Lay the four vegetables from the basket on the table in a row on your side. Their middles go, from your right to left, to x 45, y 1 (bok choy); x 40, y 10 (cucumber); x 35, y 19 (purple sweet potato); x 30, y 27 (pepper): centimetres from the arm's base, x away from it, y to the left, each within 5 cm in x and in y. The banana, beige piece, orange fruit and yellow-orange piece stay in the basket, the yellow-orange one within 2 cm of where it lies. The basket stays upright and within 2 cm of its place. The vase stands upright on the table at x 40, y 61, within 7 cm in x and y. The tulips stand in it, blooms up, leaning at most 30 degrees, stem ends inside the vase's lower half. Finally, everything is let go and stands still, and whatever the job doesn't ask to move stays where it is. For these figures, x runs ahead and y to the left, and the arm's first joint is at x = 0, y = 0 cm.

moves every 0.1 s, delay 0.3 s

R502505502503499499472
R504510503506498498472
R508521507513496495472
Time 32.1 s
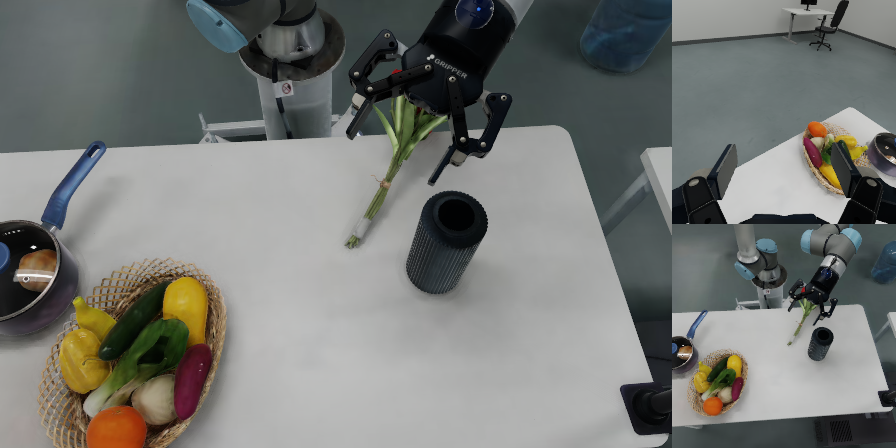C562 R513606321447536423584510447087

R512529511519494492490
R517542516528491488489
R522552521534489485500
R526561524540487483500
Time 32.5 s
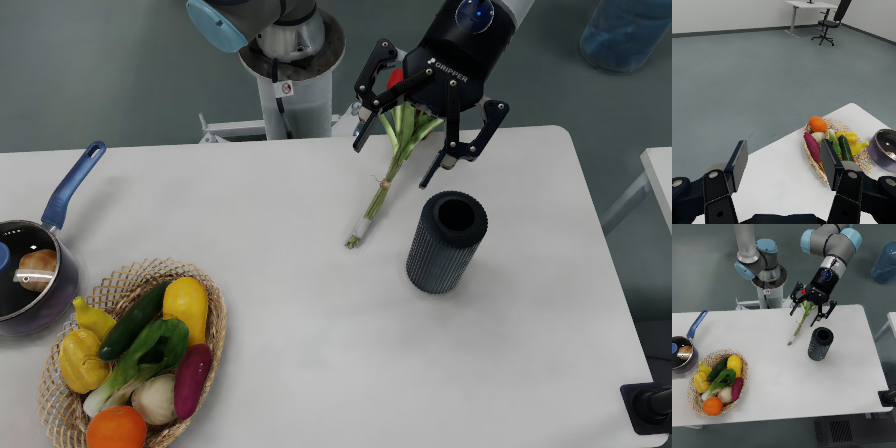C562 R515610322450542425586512450059

R529566527544485482500
R531570529546485481500
R533573530547484480500
R533575531547485480500
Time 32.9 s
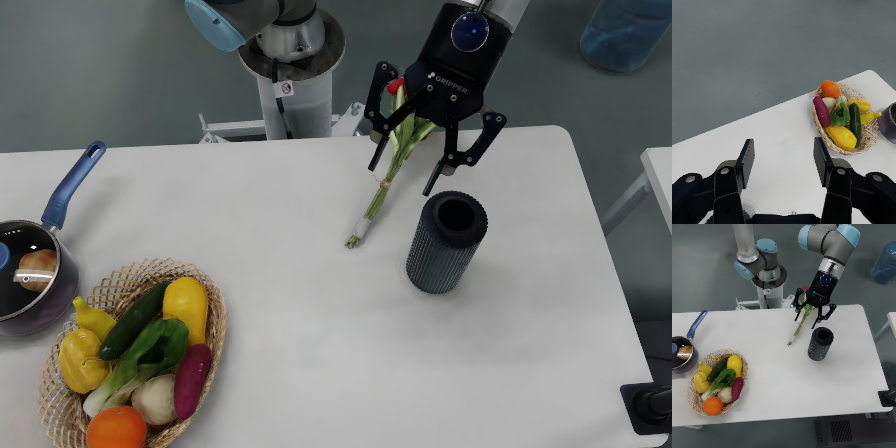C562 R520623327463569437591514462059

R533577531547485480500
R531574529542486482500
R528571526537488484500
R523558520528491488500
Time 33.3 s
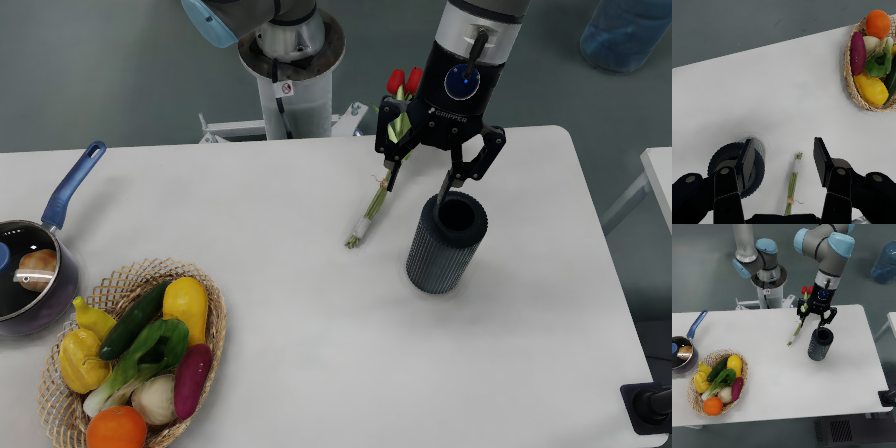C562 R527639333480590462597511477059

R517547515520493491500
R511531510513496494500
R507519506507498496500
R504510503504499498500
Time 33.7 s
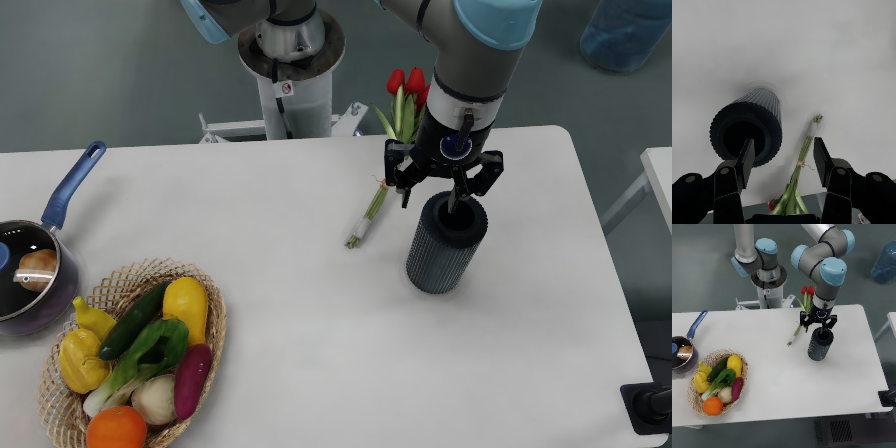C562 R533656340496600492599504490059

R502505501
R501503500
hold
hold
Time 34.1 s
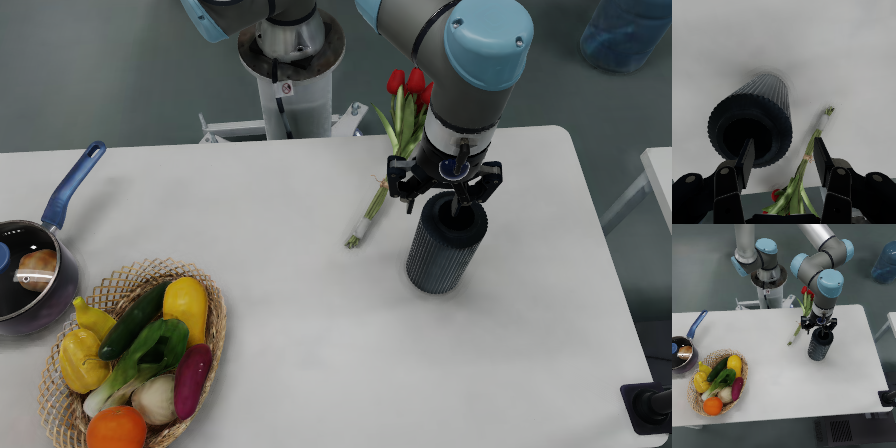C562 R536662341500600500600500492059

hold
hold
hold
R499504500
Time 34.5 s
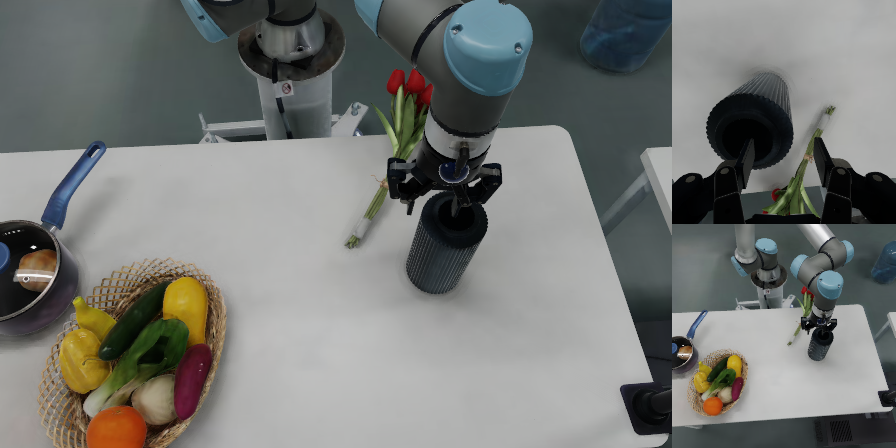C562 R536663341500600501600500492059

R499510500
R499517500
R499523501
R499527501
R499528501
R499528501
R499526501
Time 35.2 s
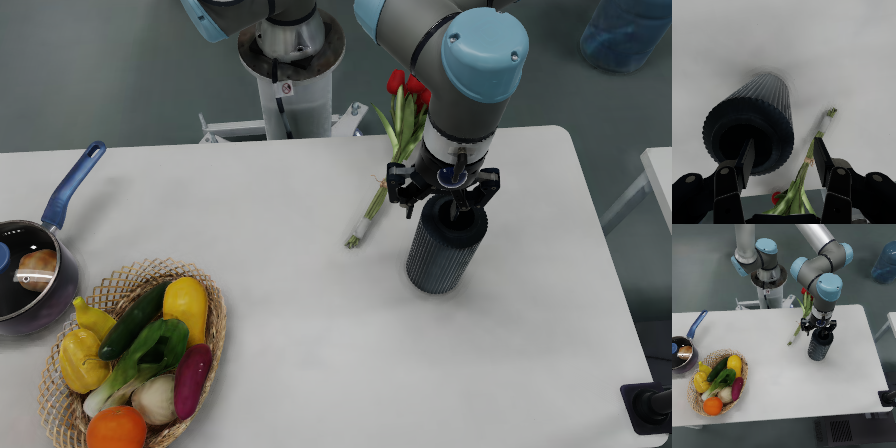C562 R536667341500600500600500492059

R499520501
R499513501
R499508500
R500504500
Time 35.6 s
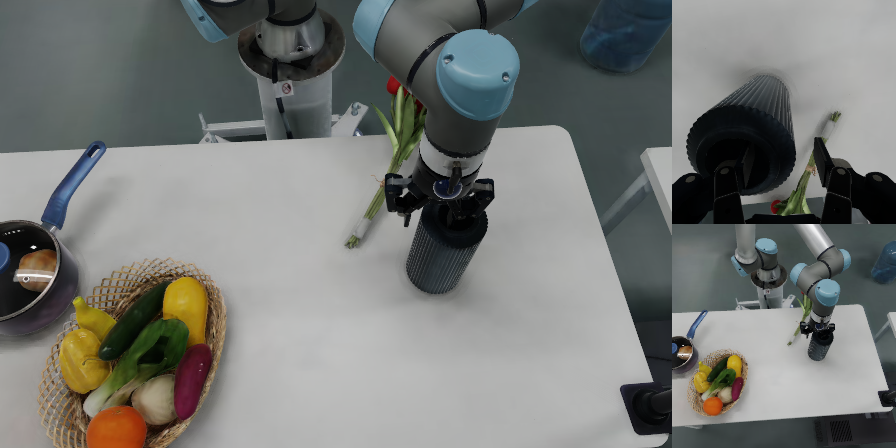C562 R536672341500600500600500492059

R500503500
R500502501
hold
hold
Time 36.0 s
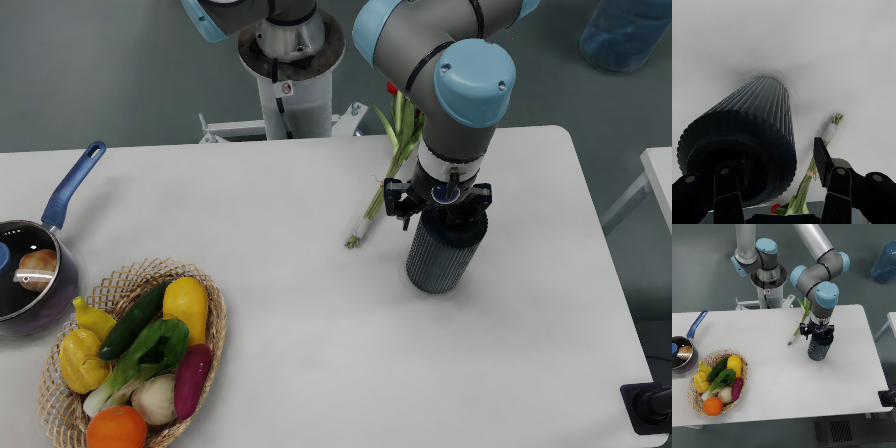C562 R536674341500600500600500492059

hold
hold
R500499500500500500460
R500499500500500500460
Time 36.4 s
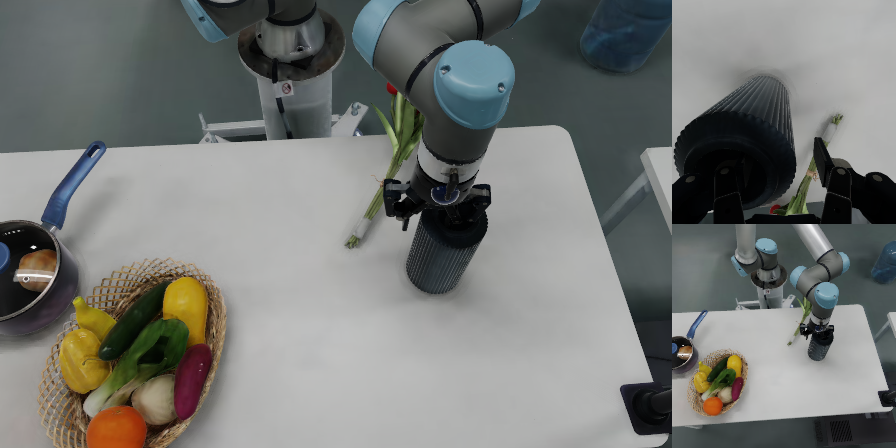C562 R536675341500600500600500493059

R500499500500500500460
hold
R500499499500500500460
R500499499500500500472
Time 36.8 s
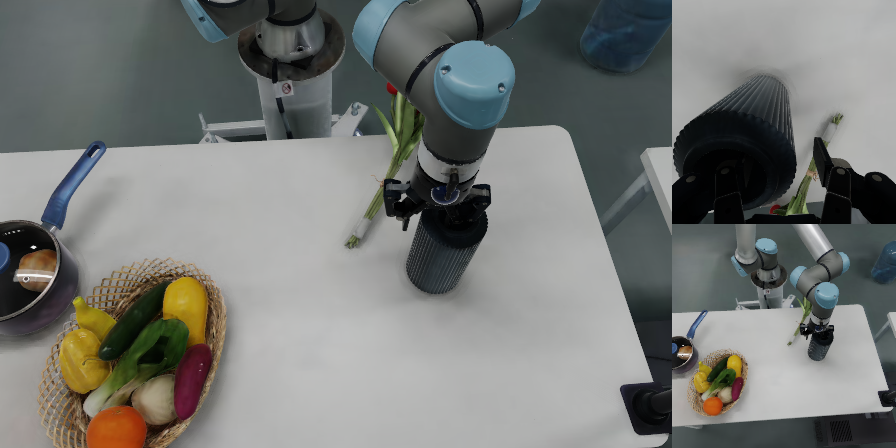C562 R536675342500600501600500493043

R500493499500500500473
R500487499500500500473
R500481499500500500473
R500477500
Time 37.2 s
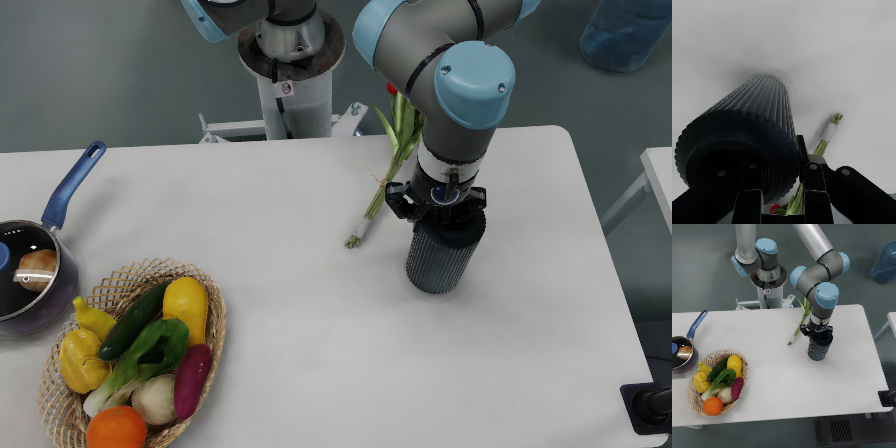C562 R535675342500600501600500493026

R500481500
R500486500
R500492500
R500495500
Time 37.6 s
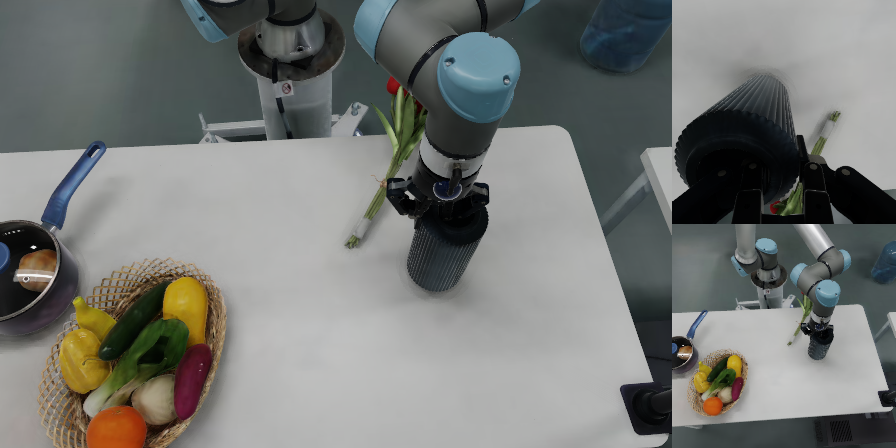C562 R536672342499600501600501493026

R500497499
hold
hold
hold
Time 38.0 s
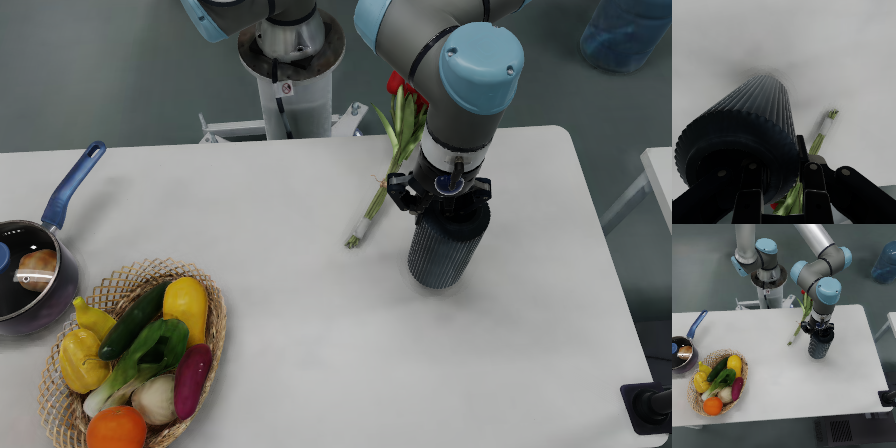C562 R535669342499600501600501493026

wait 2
R505499498
R511497495
R523494489
R535493484
R551492476
